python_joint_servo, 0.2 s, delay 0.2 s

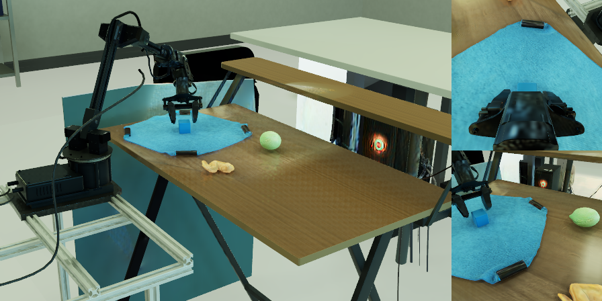R joints 33 30 -6 -22 99 147, 294 117 38, -24 -61 -75, -93 37 0, 43. Camera -406 -1246 528, 48 80 -35, 86 -52 0
arm.servo_j([0.576, 0.527, -0.102, -0.384, 1.731, 2.568])
arm.gripper.move(0.043)

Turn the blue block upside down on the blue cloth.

arm.servo_j([0.520, 0.295, -0.085, -0.245, 1.674, 2.468])
